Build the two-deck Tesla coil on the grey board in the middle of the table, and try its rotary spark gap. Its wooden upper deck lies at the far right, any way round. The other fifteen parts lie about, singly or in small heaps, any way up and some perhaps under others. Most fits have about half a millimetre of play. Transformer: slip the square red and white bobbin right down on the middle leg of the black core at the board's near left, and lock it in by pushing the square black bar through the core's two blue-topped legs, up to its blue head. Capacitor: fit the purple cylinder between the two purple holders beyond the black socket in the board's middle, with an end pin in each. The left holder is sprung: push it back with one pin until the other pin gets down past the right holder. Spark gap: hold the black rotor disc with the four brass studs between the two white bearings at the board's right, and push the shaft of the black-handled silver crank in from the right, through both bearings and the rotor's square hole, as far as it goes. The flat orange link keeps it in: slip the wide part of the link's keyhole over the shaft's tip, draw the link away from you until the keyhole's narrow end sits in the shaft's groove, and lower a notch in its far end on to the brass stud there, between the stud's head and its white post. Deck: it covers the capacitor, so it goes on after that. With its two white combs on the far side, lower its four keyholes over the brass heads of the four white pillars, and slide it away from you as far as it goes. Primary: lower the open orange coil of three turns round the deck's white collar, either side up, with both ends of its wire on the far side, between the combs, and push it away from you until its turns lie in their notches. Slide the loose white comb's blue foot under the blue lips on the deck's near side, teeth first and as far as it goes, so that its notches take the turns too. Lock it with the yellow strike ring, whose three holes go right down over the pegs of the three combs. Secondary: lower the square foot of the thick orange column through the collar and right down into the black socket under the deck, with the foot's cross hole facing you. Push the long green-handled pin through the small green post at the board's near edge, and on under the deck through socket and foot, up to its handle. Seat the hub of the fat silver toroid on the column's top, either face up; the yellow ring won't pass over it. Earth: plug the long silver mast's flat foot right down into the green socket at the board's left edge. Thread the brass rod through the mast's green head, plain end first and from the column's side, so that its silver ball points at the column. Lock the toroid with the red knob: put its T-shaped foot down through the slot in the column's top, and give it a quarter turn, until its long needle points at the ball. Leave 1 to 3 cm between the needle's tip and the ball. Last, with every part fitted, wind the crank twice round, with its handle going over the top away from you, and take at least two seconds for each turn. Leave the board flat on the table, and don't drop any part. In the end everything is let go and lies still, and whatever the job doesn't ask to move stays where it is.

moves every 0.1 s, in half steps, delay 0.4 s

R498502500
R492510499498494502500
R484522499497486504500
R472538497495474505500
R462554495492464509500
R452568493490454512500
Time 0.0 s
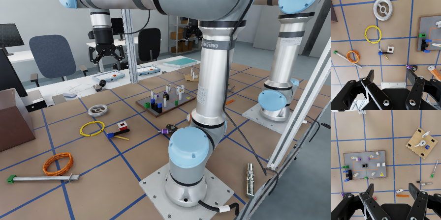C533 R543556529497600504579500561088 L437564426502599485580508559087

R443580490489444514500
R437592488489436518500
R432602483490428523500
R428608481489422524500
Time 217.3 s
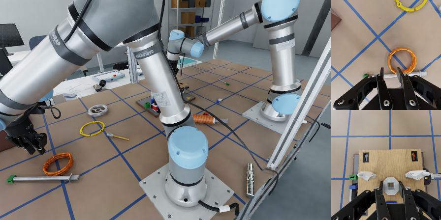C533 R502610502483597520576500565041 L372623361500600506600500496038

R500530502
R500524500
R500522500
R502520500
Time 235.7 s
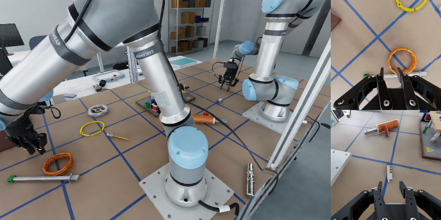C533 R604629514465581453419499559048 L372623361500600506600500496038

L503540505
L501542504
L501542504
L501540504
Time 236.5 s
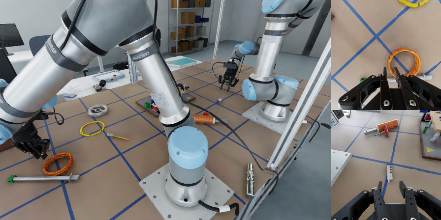C533 R604629514465581453419500559048 L373631362500600506600500496023

L502524502
L502522502
L502522502
L502520502
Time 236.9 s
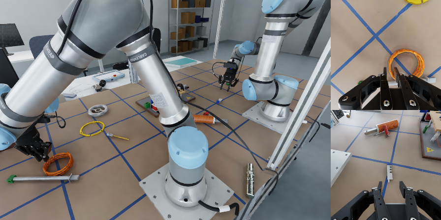C533 R604629514465581453419500559048 L373635362500600506600500496023

L502518502
L502516502
L502516502
L502514502
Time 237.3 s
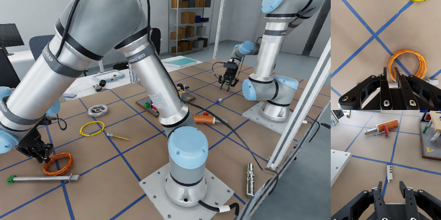C533 R604629514465581453419500559048 L373637362500600506600500496023

L502514502
L502510502
L502510502
L502510502
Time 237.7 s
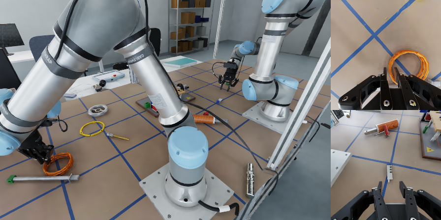C533 R604629514465581453419500559048 L373639362500600506600500496023

L500510502
L500510502
L500510502
L502510502
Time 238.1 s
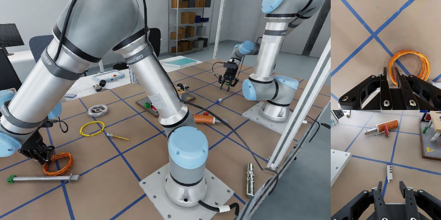C533 R604629514465581453419500559048 L373640362500600506600500496023

L502510502
L502510502
L502510502
L502508502
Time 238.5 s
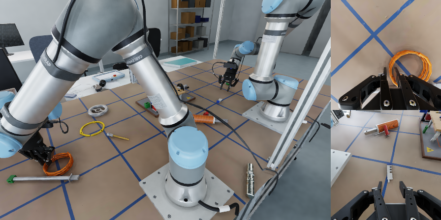C533 R604629514465581453419500559048 L373641362500600506600500496023

L500508502
L500506502
L500504500
hold
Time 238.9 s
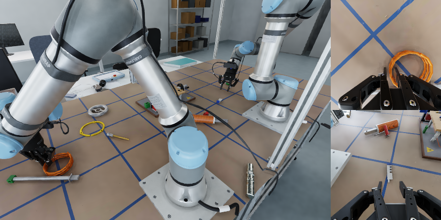C533 R604629514465581453419500559048 L373642363500600506600500496023

hold
hold
L502500500500500500476
L502500500500500500476
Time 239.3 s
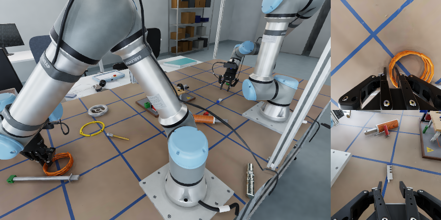C533 R604629514465581453419500559048 L373642363501600506600500496023

L502500500500500500476
hold
L500500500500500500487
L500500500500500500492
L500498500500500500492
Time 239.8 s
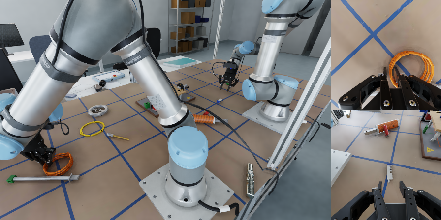C533 R604629514465581453419500559048 L373643363501600506600500496012

L500498500500500500492
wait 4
L498488500
L498476500
L498466500
L498464500
L498460500
L498458500
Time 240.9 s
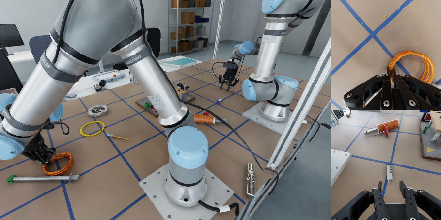C533 R604629514465581453419500559048 L373642363501600506600499496007

L498454500
L498452500
L498450500
L498450500
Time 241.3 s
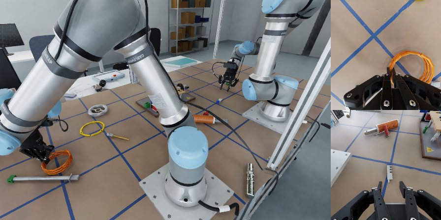C533 R604629514465581453419500559048 L373637363501600506600499496007

L498460500
L498460500
L498460500
L498456500
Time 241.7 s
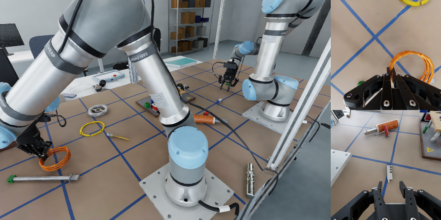C533 R604629514465581453419500559048 L373632363501600506600499496007

L498454500
L498452500
L498456500
L500468500
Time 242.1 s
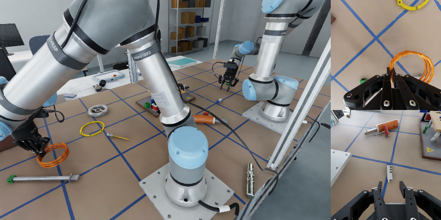C533 R604629514465581453419500559048 L373627363501600506600499496007

L500480500
L498488500
L498494500
hold
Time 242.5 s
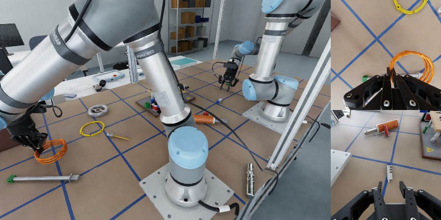C533 R604629514465581453419500559048 L373621363501600506600499496007

hold
hold
hold
hold
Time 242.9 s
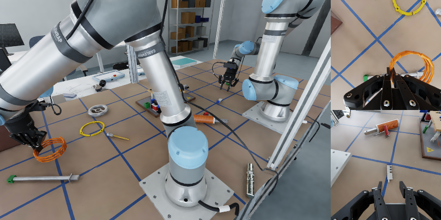C533 R604629514465581453419500559048 L373620363501600506600499496007

L502502502
L502500513500498500493
L505498529500494500493
L507496550500492500493
L511492571500488500493
L516490592500484498493
L522486612498480498493
L531484632498478498493
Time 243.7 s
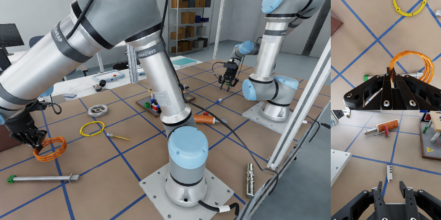C533 R604629514465581453419500559048 L373620365501600506600500497007

L540482650498476498493
L551480664498472498493
L561476676498470498493
L573476688498468498493
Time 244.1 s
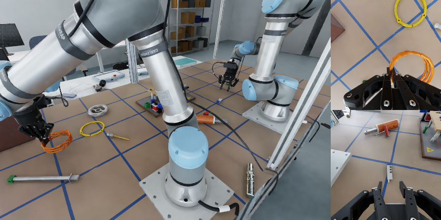C533 R604629514465581453419500559048 L375619376501600506600499504007

L586474697497466495493
L601472703497464495493
L615470706496462497493
L629470707496460497493
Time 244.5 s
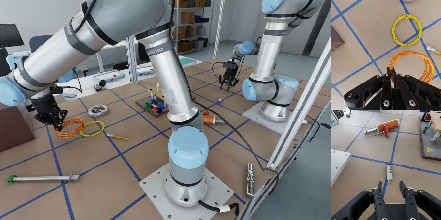C533 R604629514465581453419500559048 L381616396501600505599498516007

L643468705496460497493
L658468702496458497493
L670466696496458497493
L634474646498468500493
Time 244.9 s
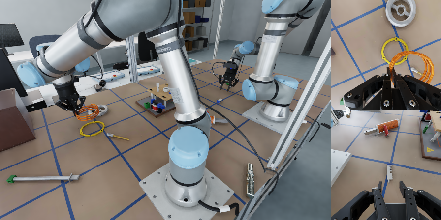C533 R604629514465581453419500559048 L393613421502600504595497531007

L641474640498468500493
L652474636498468500493
L672470639496466499493
L692468641496464499493
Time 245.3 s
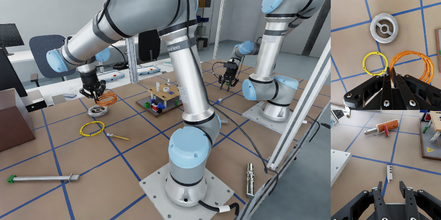C533 R604629514465581453419500559048 L412609445503600503588496547007

L701468636496462499493
L707468625498462500493
L707468613498462500493
L705468601498464502493
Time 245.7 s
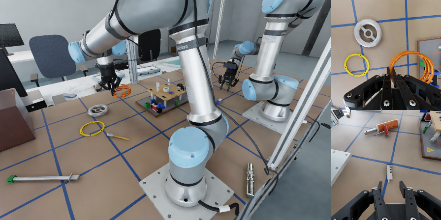C533 R604629514465581453419500559048 L430606461502600502581497558007

L700470587498466502493
L690472573498468502493
L680474561498470502493
L666476551500474500493
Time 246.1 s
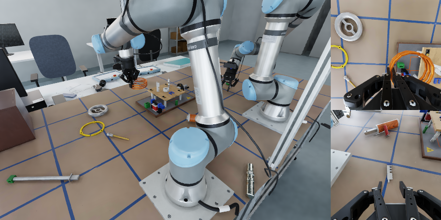C533 R604629514465581453419500559048 L454602476502600501571497570007

L649478539500476500493
L631480530500480500493
L609484524500482500493
L587486516500486500493
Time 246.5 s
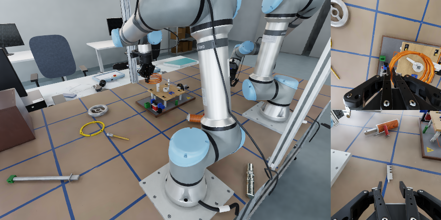C533 R604629514465581453419500559048 L477599485501600501561499579007

L563490512500490500493
L539494507500494500493
L524496504
L512498502
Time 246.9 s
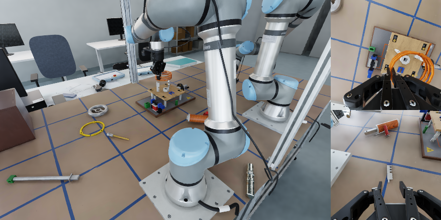C533 R604629514465581453419500559048 L492597489501600501554498584007

L506498499
hold
hold
hold
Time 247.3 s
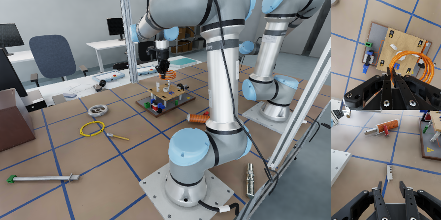C533 R604629514465581453419500559048 L496596490501600501552498585007

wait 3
L500514500
L500526500
L500538502
L500536502
L500540502
L500542502
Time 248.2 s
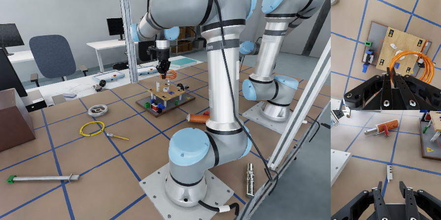C533 R604629514465581453419500559048 L497596489501600501552498585007

L500546502
L500550502
L500546502
L500546500
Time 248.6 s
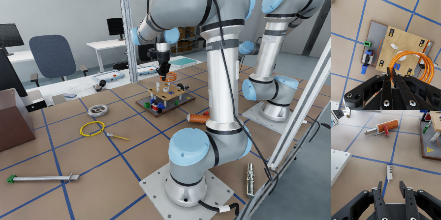C533 R604629514465581453419500559048 L497600490501600501552498585007

L500546500
L500542500
L498540500
L498538502
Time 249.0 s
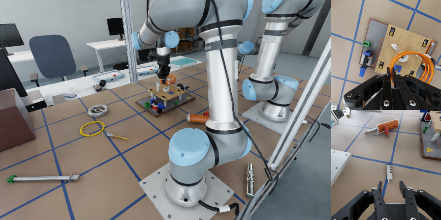C533 R604629514465581453419500559048 L497606490501600501552498585007

L498540502
L498538502
L498534502
L498532500
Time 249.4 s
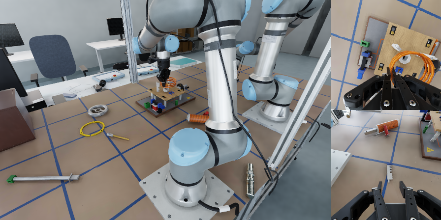C533 R604629514465581453419500559048 L497610489501600501552498585007

L498530500
L498530500
L498524502
L498522502
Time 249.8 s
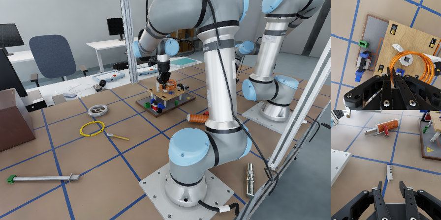C533 R604629514465581453419500559048 L497614490501600501552498585007

L498522502
L498520502
L498520500
L498520500
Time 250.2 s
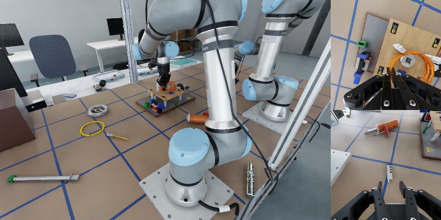C533 R604629514465581453419500559048 L497617490501600501552498585007

L498516502
L495512505
L495508505
L493506507
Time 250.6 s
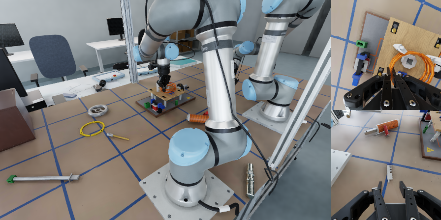C533 R604629514465581453419500559048 L497619490501600501552498585007

L492502509
L492502509
L492502509
L493502507
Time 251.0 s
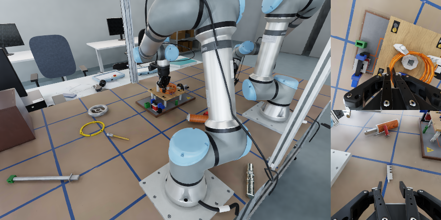C533 R604629514465581453419500559048 L497620490501600501552499585007

L493502507
L493502507
L493502507
L493502507
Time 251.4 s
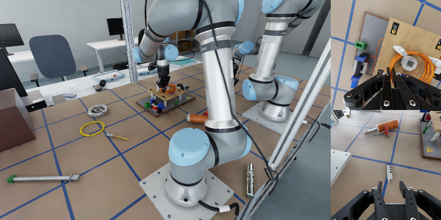C533 R604629514465581453419500559048 L496620491501600501552498585007

L493502507
L493502507
L493502507
L493502507
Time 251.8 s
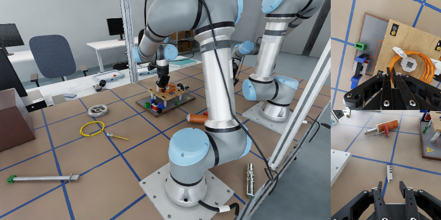C533 R604629514465581453419500559048 L496620491501600501552498585007

L495502507
L495502505
L497502504
L497502504
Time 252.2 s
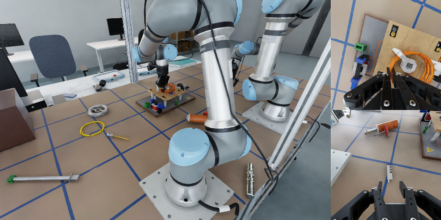C533 R604629514465581453419500559048 L495620492501600501552499585007

L498502502
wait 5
L500500502
L497500504
L497500504500500502493
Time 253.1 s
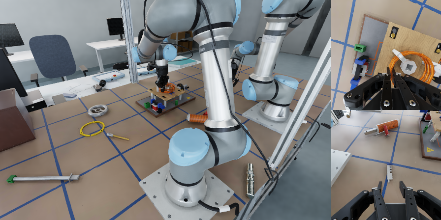C533 R604629514465581453419500559048 L494621493501600501552498585007

L495498505
L495498505
L495500505
L497500506
L497500506
L497500504
hold
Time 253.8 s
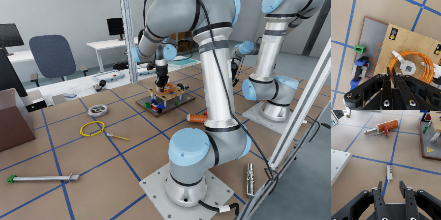C533 R604629514465581453419500559048 L494620493501600501552499585007

hold
hold
hold
L500498500498500500514
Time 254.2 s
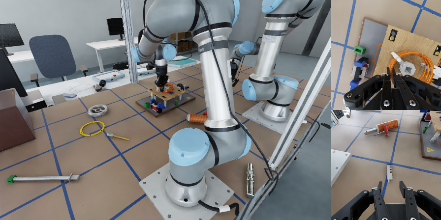C533 R604629514465581453419500559048 L493621494501600501552499585007

L500500500498500500512
L500500500498500500512
L500500500500500500512
L500500500500500500508
hold
